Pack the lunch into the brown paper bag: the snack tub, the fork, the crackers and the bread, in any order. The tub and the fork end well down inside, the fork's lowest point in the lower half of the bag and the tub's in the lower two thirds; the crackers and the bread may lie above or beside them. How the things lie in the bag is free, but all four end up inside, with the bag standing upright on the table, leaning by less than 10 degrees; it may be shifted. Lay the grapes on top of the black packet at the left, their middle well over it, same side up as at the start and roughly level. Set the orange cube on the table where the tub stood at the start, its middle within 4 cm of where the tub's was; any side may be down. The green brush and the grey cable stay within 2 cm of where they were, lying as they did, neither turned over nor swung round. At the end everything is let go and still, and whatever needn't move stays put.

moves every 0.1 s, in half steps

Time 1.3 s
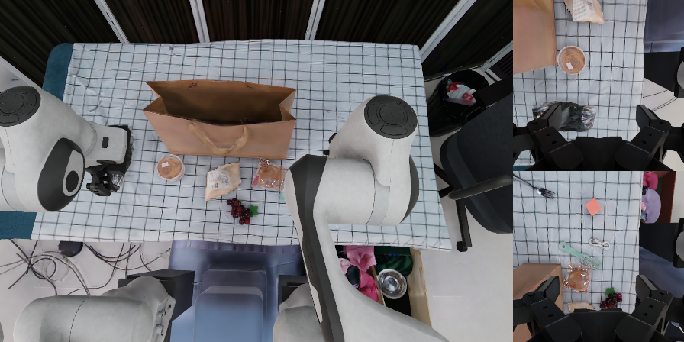C575 R539680294500600501497501400085e534597175 L413683298500600500497500400085e410596181

L501522504498494486500
L504542510494490470500
L504576519492484453500
L508590526489480444500
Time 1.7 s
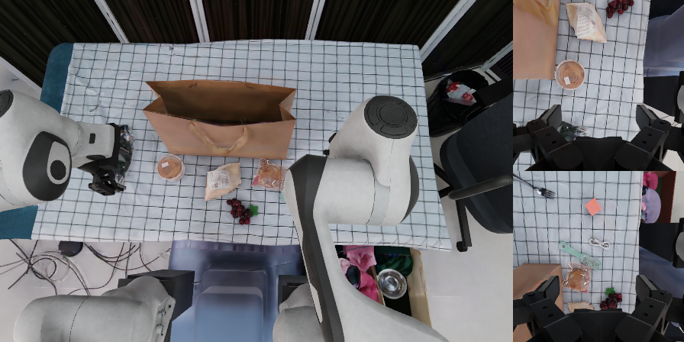C575 R539680294500600501497501400085e534597175 L413694300525597496507494400085e407594190

L510602529491478443500
L507606531492476445500
L509600530502476455500
L506594530507476463500
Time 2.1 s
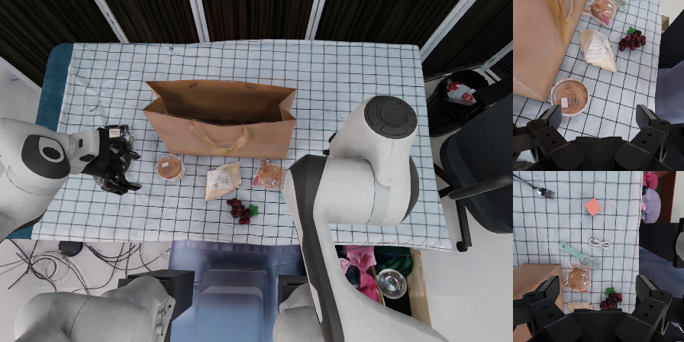C575 R539680294500600501497501400085e534597175 L415715305559581501521485403085e402590215

L509582527511476474500
L506578527513478479500
L503574524517478486500
L503568521519478488500
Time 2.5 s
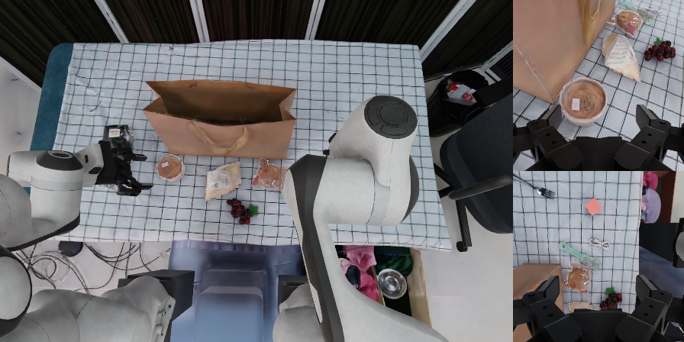C575 R539680294500600501497501400085e534597175 L416731310569570519535491407085e405592235

L502564520519478491500
L502562520519480491500
L502550517514484492500
L501538513513488493500
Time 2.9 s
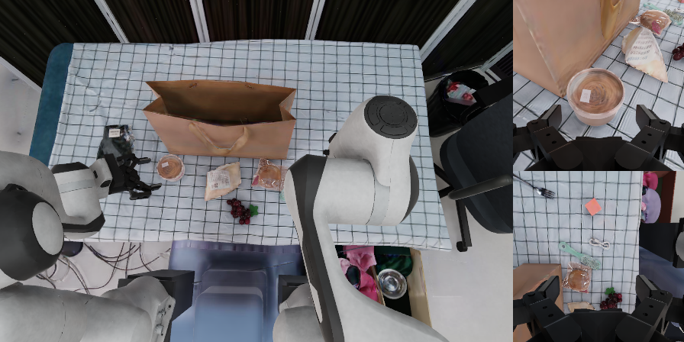C575 R539680294500600501497501400085e534597175 L416743313569563536547498412085e407597250

L500516508507494496500
L498504504
hold
hold
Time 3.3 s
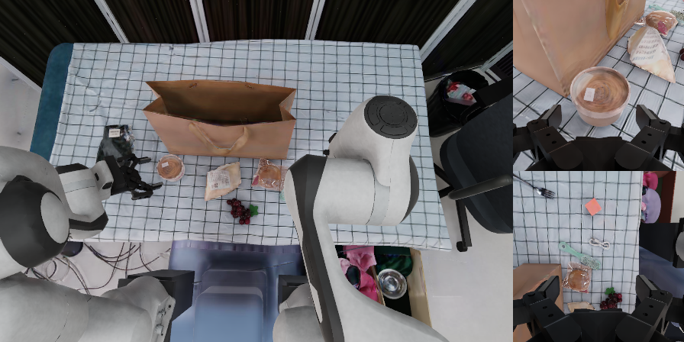C575 R539680294500600501497501400085e534597175 L416744314569561539549500413085e407598253

hold
hold
L503504500
L504510502
L504510502
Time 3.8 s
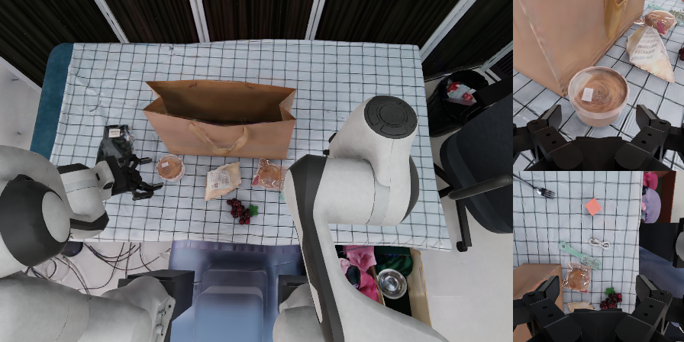C575 R539680294500600501497501400085e534597175 L417745314569561538549499413085e408599254

L504512504
L505512506
L504512504
L504512504
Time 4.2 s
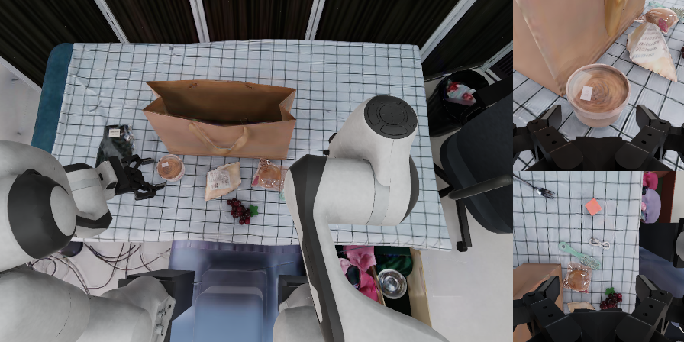C575 R539680294500600501497501400085e534597175 L418747314569561538549499413085e408600256

L505512506
L506510503
L507512504
L507508507
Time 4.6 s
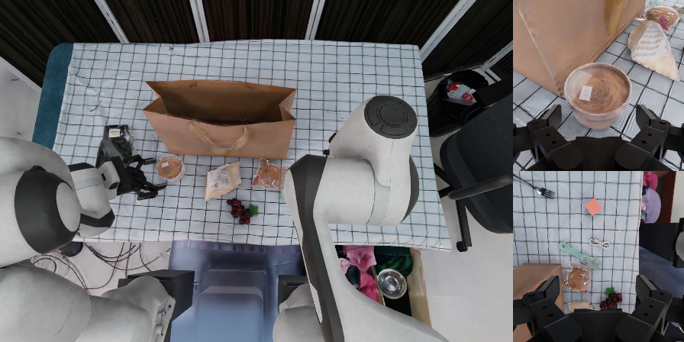C575 R539680294500600501497501400085e534597175 L419748315569561538549499413085e409601258

L507508507
L508508506
L510506507
L508506506
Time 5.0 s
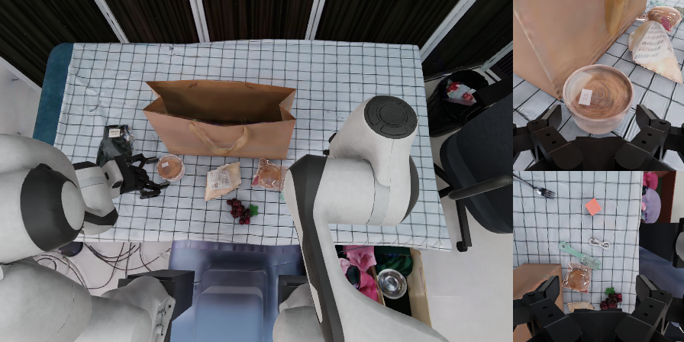C575 R539680294500600501497501400085e534597175 L421749316570561538549499413085e410602259

L508506506
L510504507
L508504506
L504504504
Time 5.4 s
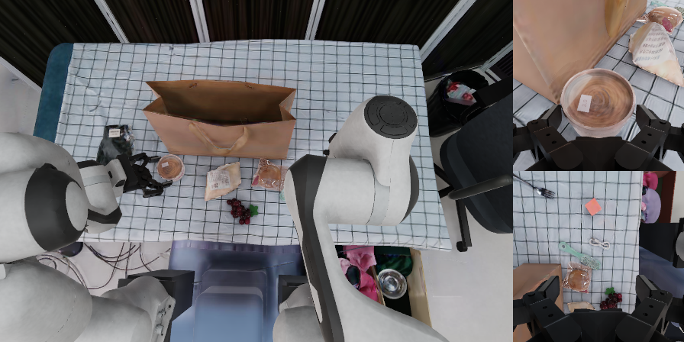C575 R539680294500600501497501400085e534597175 L422750316570561538548499413085e411602260

hold
hold
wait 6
L500500500501500501460
L500500500501500501460
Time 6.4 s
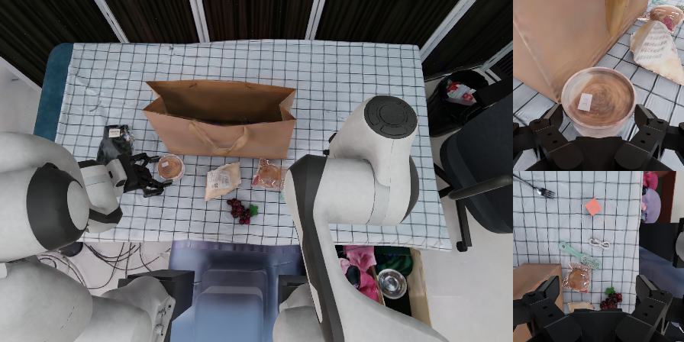C575 R539680294500600501497501400085e534597175 L422750317569561539549500413081e411602260

L501498499499500501460
L500500497499500501460
L500498497500500500460
L500498497500500500460
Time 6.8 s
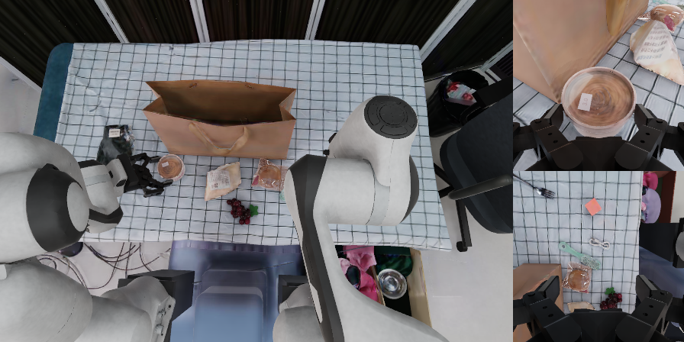C575 R539680294500600501497501400085e534597175 L422750317569562538549500413080e411601259

L500480494
L499462493
L500426489
L501406486
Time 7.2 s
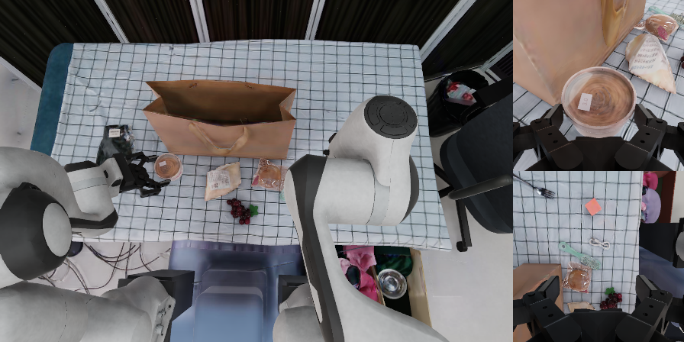C575 R539680294500600501497501400085e534597175 L422740315569562539549500413080e409596248

L502402490494498503490
L504410496488496505490
L507422504483494508490
L510426507483492508490
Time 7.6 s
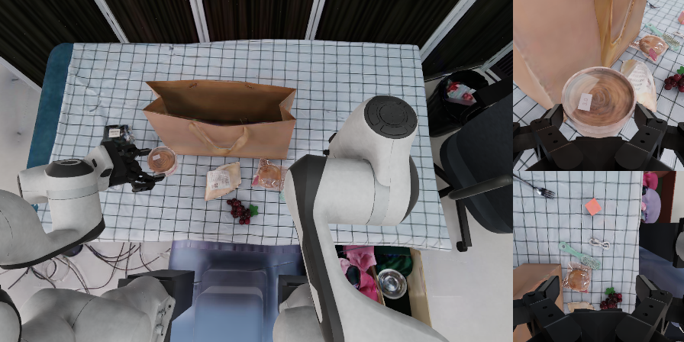C575 R539680294500600501497501400085e534597175 L423722315565567536552495415080e404590222

L507430510484492509490
L507432510484492509490
L505432512484492509490
L505430512484492509490
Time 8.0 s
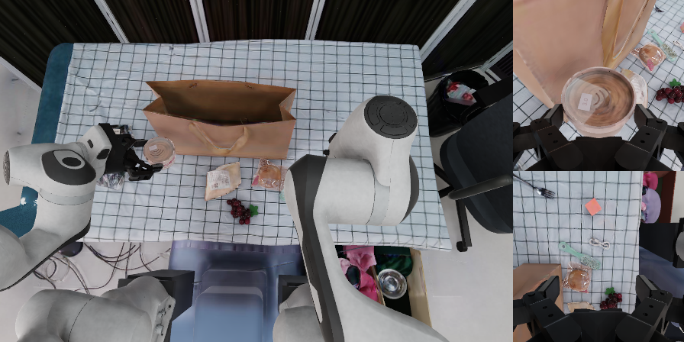C575 R539680294500600501497501400085e534597175 L425708317558575531558489419080e403590207

L505424512483490511490
L508418512483490511490
L508408514483488514490
L507404516480486513490
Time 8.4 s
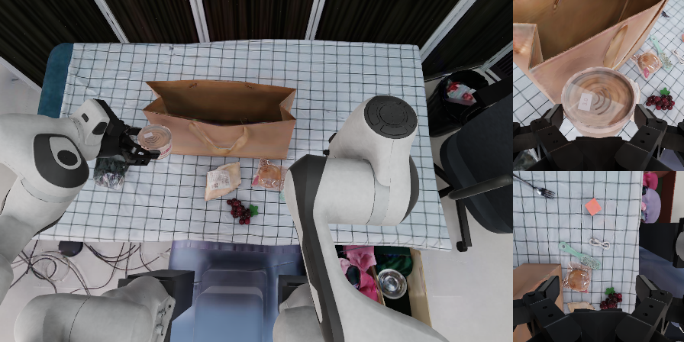C575 R539680294500600501497501400085e534597175 L427691320549583526565484426080e407591197

L512394519478484518490
L516388523477482519490
L534396528474478522490
L545408534472478523490
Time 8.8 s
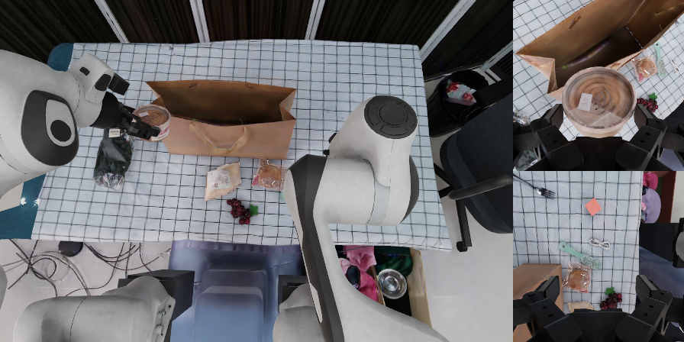C575 R539680294500600501497501400085e534597175 L433669325534593516578482439080e413591197

L568438543474478525490
L582454550476476525490
L600484552479476525490
L606498555481478526490
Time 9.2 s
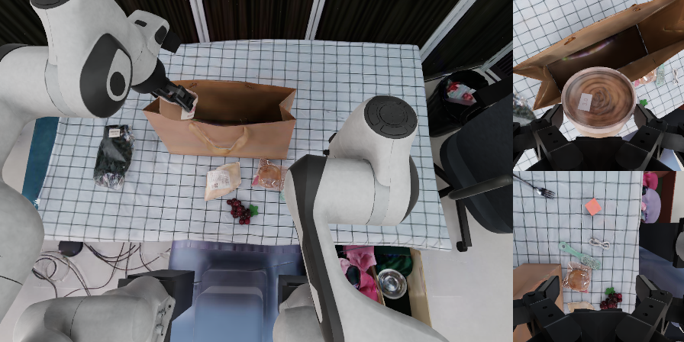C575 R539680294500600501497501400085e534597175 L452662334515599504589489456080e417590214

L607510556482478525490
L604510556484478523490
L581504543489484518490
L558502530492488515490
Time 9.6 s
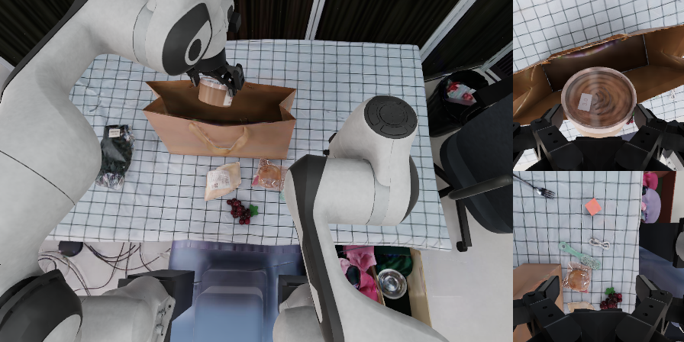C575 R539680294500600501497501400085e534597175 L472666344500600495595498469080e420593238

L519496512496492507490
L504492504
L493494501
L496496498
